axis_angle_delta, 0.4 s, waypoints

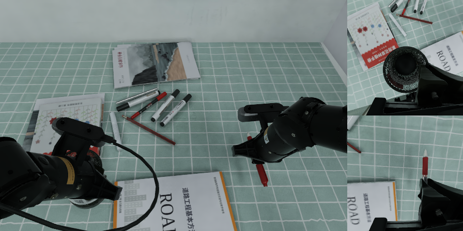R 303 -167 65, 29 1 -96, 7 -100 1, 9. L 218 168 133, 39 -15 -91, -35 -94 0, 9. Camera 18 29 568, 63 -1 -78, -1 -100 0

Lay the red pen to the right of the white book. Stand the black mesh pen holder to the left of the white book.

right position: -9.6 -1.6 -2.7; rotation: 0.05 -0.10 -0.99 6.8; gripper: 0.0
left position: -2.2 4.7 -4.3; rotation: 0.04 0.04 1.00 3.6; gripper: 0.0
